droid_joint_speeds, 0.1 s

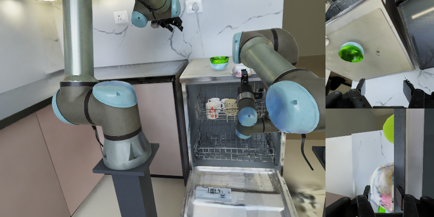R joints 101 -12 87 -281 -100 -94, 679 -81 -629, 91 0 41, 41 0 -91, 46. L joints 82 -72 93 -160 -106 14, 753 264 -365, 68 -36 -64, 47 88 0, 66. Camera -564 -4 -329, 90 28 -34, 25 -96 -12

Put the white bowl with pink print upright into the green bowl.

[-0.01, -0.20, 0.14, 0.06, 0.01, 0.01, 0.47, 0.00, 0.00, 0.00, 0.00, 0.00, 0.00, 0.25]
